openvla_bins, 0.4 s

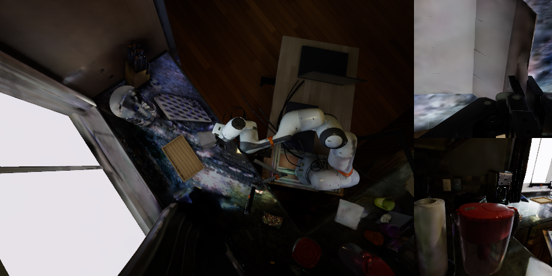R 68 36 1392, -26 31 91, 37 90 -20, 9. Camera 1492, 0 -12 -99

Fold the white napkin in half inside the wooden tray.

127 126 127 128 127 130 1
